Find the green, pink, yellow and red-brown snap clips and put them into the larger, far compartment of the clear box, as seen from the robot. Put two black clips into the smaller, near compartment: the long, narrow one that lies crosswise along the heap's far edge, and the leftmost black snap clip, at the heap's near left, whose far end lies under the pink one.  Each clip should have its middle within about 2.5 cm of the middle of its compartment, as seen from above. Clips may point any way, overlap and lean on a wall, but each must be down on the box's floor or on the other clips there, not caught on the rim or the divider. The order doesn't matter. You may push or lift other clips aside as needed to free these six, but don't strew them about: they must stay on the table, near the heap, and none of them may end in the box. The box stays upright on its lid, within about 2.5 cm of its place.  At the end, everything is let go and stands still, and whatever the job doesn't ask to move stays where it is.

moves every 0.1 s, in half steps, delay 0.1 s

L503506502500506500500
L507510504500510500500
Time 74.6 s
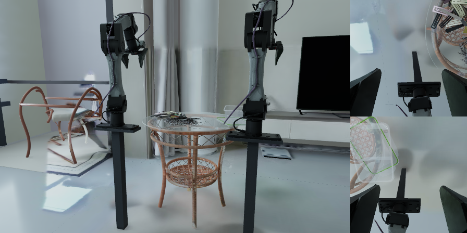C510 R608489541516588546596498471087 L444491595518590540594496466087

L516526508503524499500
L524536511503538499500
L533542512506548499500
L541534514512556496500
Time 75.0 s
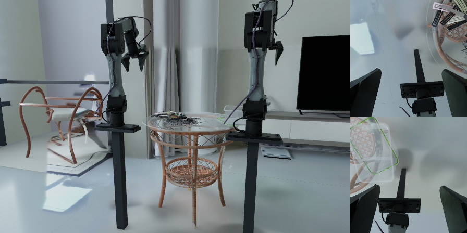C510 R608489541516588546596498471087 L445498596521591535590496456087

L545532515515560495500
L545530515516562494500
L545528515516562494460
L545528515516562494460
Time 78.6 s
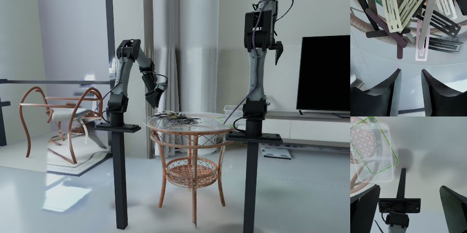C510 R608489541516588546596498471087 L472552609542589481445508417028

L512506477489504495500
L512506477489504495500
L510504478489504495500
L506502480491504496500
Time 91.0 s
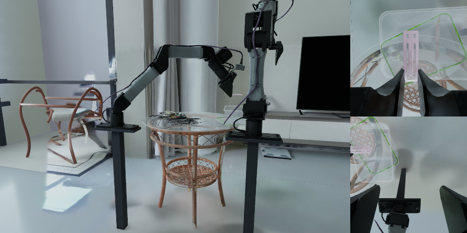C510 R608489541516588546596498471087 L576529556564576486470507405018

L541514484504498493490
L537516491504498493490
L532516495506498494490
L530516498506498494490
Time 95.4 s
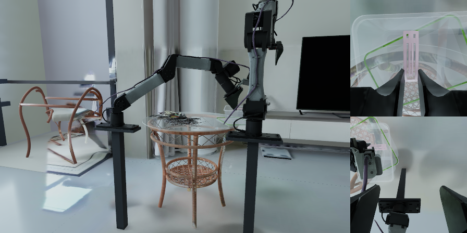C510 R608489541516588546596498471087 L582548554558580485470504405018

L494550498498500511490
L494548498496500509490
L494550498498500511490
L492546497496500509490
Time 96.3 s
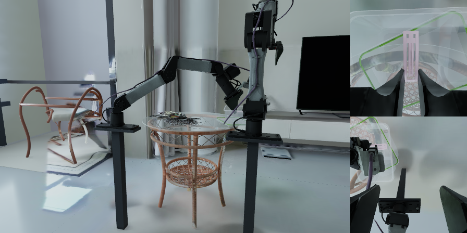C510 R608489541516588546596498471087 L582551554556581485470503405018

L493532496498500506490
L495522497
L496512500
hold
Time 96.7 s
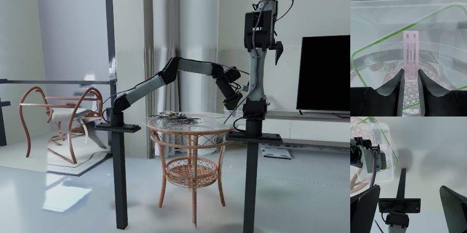C510 R608489541516588546596498471087 L580555553553583484470501405018

hold
L504494500
L506492502
L504492500
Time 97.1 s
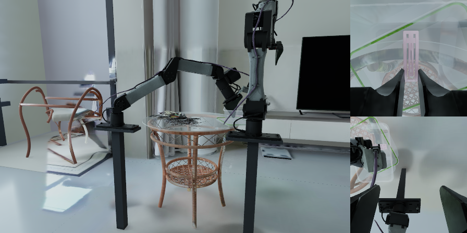C510 R608489541516588546596498471087 L580556553553583484470501405018

L504492500
L503492502
L502492501
L502494501
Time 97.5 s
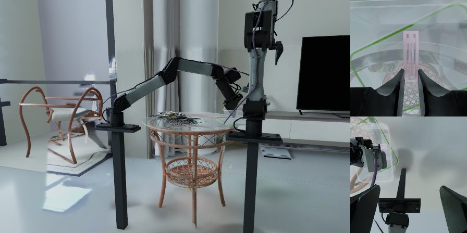C510 R608489541516588546596498471087 L580556553553583484470501405018

L502494501
L502494501500500500514
L502494501500500500506
L503492499
L500496500
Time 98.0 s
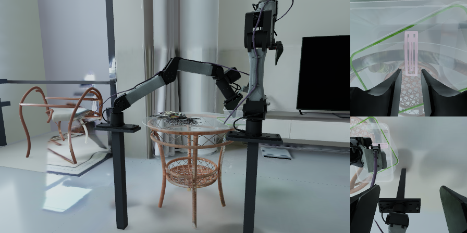C510 R608489541516588546596498471087 L581555554554583484470502405024

hold
L494508498
L494508498
L497494498500500500500
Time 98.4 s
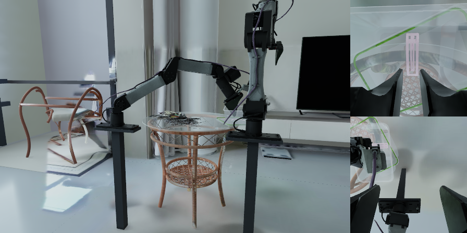C510 R608489541516588546596498471087 L581554554554582485470502405024

L498480499500500496500
L502446501502500489500
L503410502504500483500
L503372507506500476500
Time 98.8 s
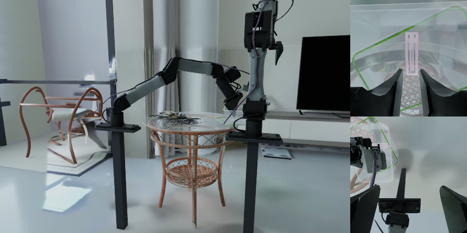C510 R608489541516588546596498471087 L581554554554583484470502405024

L501340510508498469500
L499354509507498474500
L485378533505492477500
L470412557504486483500
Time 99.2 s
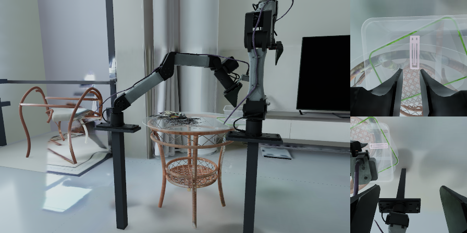C510 R608489541516588546596498471087 L582538554562577487471507405024

L466434564503484488500
L461436575503480488508
L464432577504480483508
L457432577504478483505
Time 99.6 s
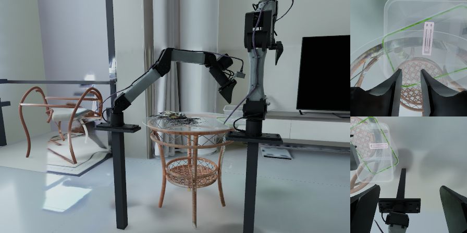C510 R608489541516588546596498471087 L574537564561579491479505402031

L471434560505484484500
L468434560506482483500
L463438562505480484500
L448442566504478486500
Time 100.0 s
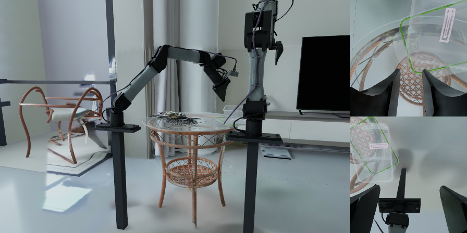C510 R608489541516588546596498471087 L568536573561579496487505401031

L463440557505482484500
L455442554506480483500
L446448546506480483500
L440454542505478484500
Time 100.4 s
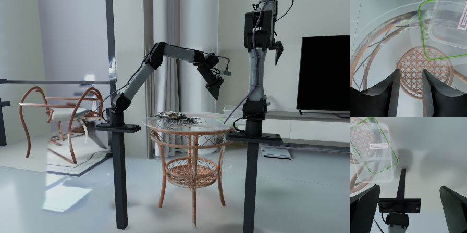C510 R608489541516588546596498471087 L559536581560580501497504400031

L434452543506476483500
L431454541509474482500
L426460533508474484500
L426462530508472484500
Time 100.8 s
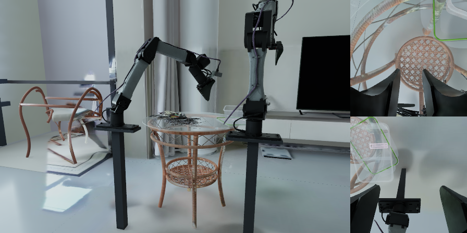C510 R608489541516588546596498471087 L546537586559580507509503400031

L426464533508472484500
L422470533508470484500
L447466527510478485500
L445468526510478485500
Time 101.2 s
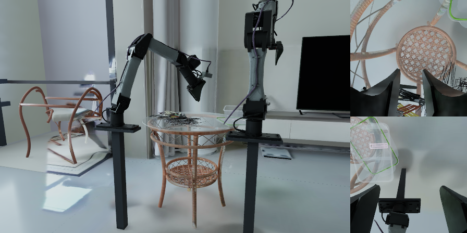C510 R608489541516588546596498471087 L533538589558580515522502402031

L442470527510478485500
L422478525509474487500
L439474525509478487500
L440474526510478488500
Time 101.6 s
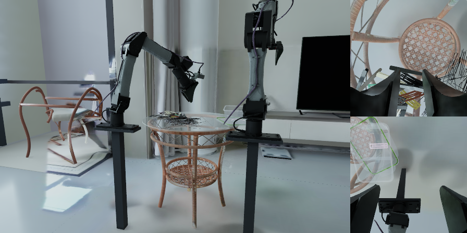C510 R608489541516588546596498471087 L522539592556580521532502405031

L439476525510478488500
L420484524509474489500
L438480522509478489500
L438480522509478489500
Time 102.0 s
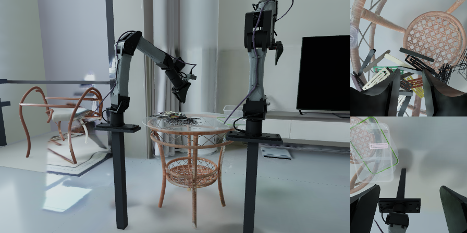C510 R608489541516588546596498471087 L511541594553581526542502409031

L435482523510478488500
L418490523509474489500
L436484521509478489500
L441482521511480490500
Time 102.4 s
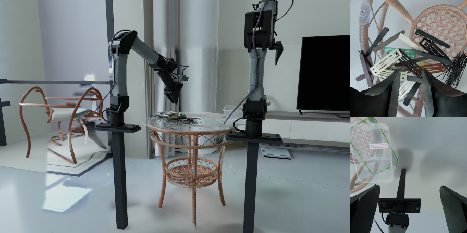C510 R608489541516588546596498471087 L500542597550581532552501415031

L436486521511480490500
L417492522508474491500
L436490518510480492500
L439490517510482492500
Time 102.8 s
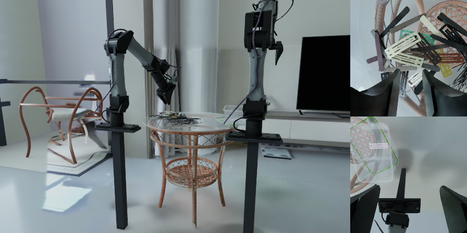C510 R608489541516588546596498471087 L488544600546581537562501421031

L440494516510482492500
L430498516509480494500
L443494515509484494500
L462498511509490494500
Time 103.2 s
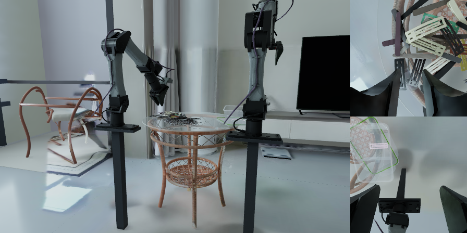C510 R608489541516588546596498471087 L478546602541582541570501428031

L474504507509494494500
L478508505508494495500
L482506505508496495500
L486502507508498495500
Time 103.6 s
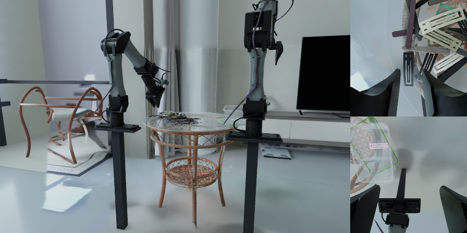C510 R608489541516588546596498471087 L474549603539582542573500431031

L488502507508498495500
L492508502506500494500
L496514500505502496500
L498518499
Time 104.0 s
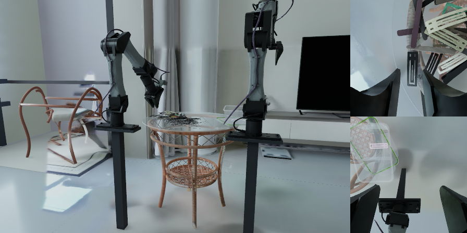C510 R608489541516588546596498471087 L472550603538582543574500433031

L500516500502502497500
L500514500
L500508500505502496500
L500502500505502496500
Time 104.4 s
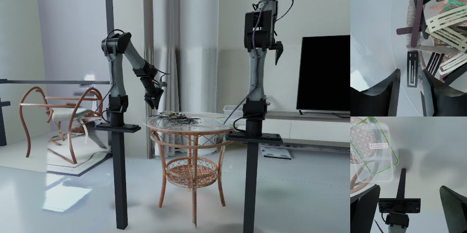C510 R608489541516588546596498471087 L472552603538583542574500433031

L500502500505502496500
L499502497505502496500
L501500498505502496500
L502496501505502496500
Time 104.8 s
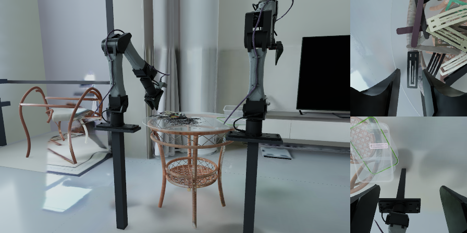C510 R608489541516588546596498471087 L472553603538583542574500433031

L505488503505504496500
L505488503505502496500
L504490500
L503492499
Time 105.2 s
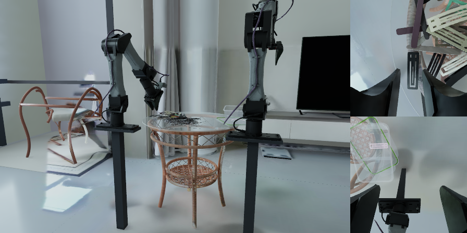C510 R608489541516588546596498471087 L472552603539581543574500432031

hold
hold
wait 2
L498512496496500502495
L496522495493500503495
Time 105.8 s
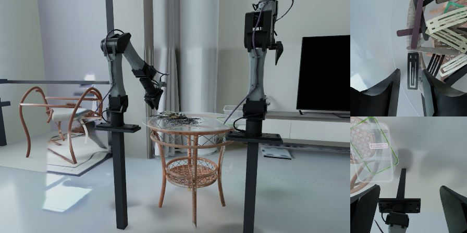C510 R608489541516588546596498471087 L473552604540580544574500432030

L494534494490500505500
L495544492487500506500
L494544494487500506500
L494544494487500506500
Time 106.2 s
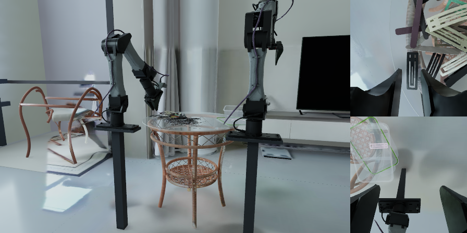C510 R608489541516588546596498471087 L472555603539582541574499432027

L494538494487500506500
L494536494490500505500
L494534494490500505500
L494534494490500505500
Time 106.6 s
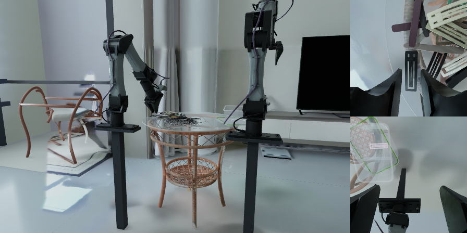C510 R608489541516588546596498471087 L472557602538584539573498432027

L494532494490500505500
L494534494490500505500
L494532494490500505500
L494528494492500505500
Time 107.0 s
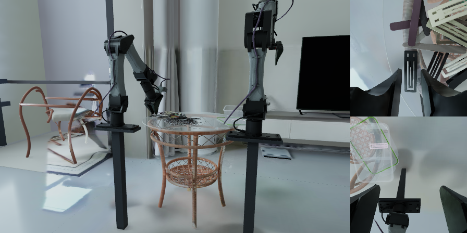C510 R608489541516588546596498471087 L472559602537585537573497432027

L495524497492500505500
L495520497493500503500
L495520497493500503500
L495520497493500503500
L495520497493500503500
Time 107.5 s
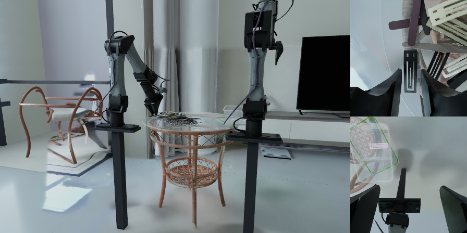C510 R608489541516588546596498471087 L472560601537586536573497432027

L497518498495500504500
L498510499
L498508499
L498508496
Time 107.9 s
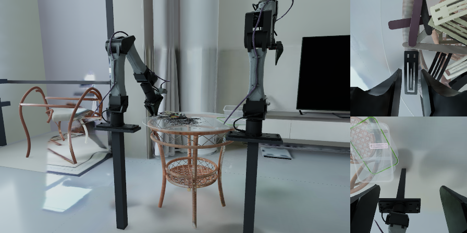C510 R608489541516588546596498471087 L471561601537586535573497432027

L498508496
L498508496
L498508496
L498508496
L498508496
L498508496
L498508496
L498508496496498502481
L498508496496498502481
L496508495496498502489
